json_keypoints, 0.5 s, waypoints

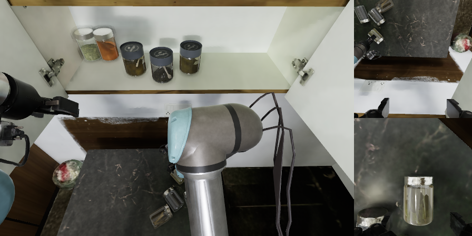R 495 -26 157, 0 0 -100, 66 -75 0, 88. L 375 299 785, 50 0 -87, -1 100 -1, 87. Camera 77 -2 1115, 65 -2 -76, -2 -100 1
{"right": {"points": [494.7, -25.9, 276.8, 459.1, 14.5, 156.8, 530.5, -66.0, 156.8]}, "left": {"points": [315.2, 299.5, 888.8, 374.5, 352.8, 784.4, 375.2, 245.8, 785.0]}}

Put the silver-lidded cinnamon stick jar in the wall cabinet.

{"right": {"points": [496.0, -29.5, 146.8, 459.9, 11.4, 27.1, 530.1, -70.1, 26.4]}, "left": {"points": [315.3, 299.5, 888.8, 374.5, 353.1, 784.4, 375.3, 245.5, 785.0]}}
